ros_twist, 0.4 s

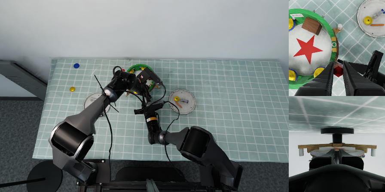R 358 54 62, 94 26 -22, -26 96 0, 8. L 370 55 148, 27 -31 -91, -76 -65 -1, 15. Camera 36 50 851, 39 1 -92, 2 -100 0

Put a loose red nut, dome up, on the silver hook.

right_twist: {linear: {x: 0.000, y: 0.000, z: 0.000}, angular: {x: 0.00, y: 0.00, z: 0.00}}
right_gripper: {position: 0.000}
left_twist: {linear: {x: 0.000, y: -0.001, z: 0.000}, angular: {x: 0.01, y: 0.01, z: -0.60}}
left_gripper: {position: 0.000}
